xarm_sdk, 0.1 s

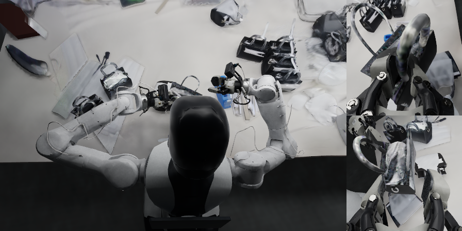R 402 -134 462, 23 93 -30, 89 -32 -32, 61. L 345 45 434, 23 -91 -33, -96 -15 -25, 9. Camera -45 52 1327, 32 0 -95, -1 -100 0
right.set_servo_cartesian([401.6, -133.5, 462.1, -133.4, -63.9, 26.6])
right.set_gripper_position(428)
left.set_servo_cartesian([345.4, 44.7, 434.3, -142.9, -65.4, -115.5])
left.set_gripper_position(64)

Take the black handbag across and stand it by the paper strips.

right.set_servo_cartesian([401.6, -134.2, 461.1, -133.9, -63.7, 27.0])
right.set_gripper_position(423)
left.set_servo_cartesian([346.9, 41.5, 439.0, -141.6, -65.3, -117.0])
left.set_gripper_position(0)
